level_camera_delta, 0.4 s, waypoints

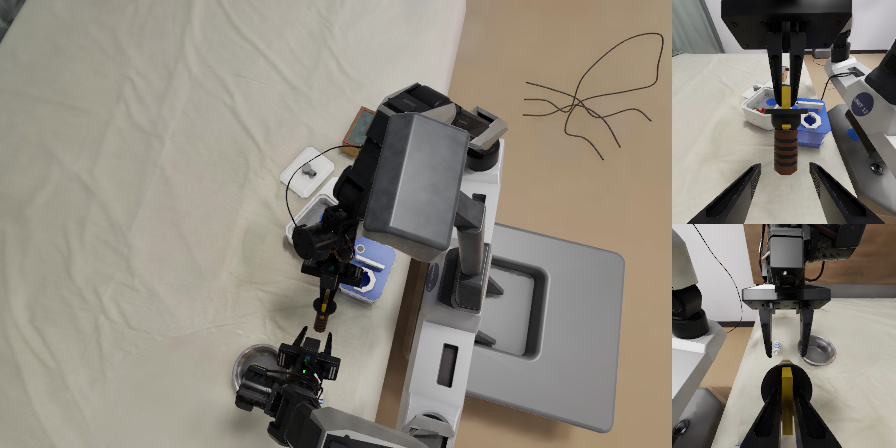R -20 815 85, -18 71 -68, -97 0 26, 8. L -40 844 16, 18 71 68, 97 0 -25, 46. Camera 1051, 0 96 29, 100 0 0

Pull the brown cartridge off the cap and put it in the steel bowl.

R500500500500500500492 L507519519500501499501
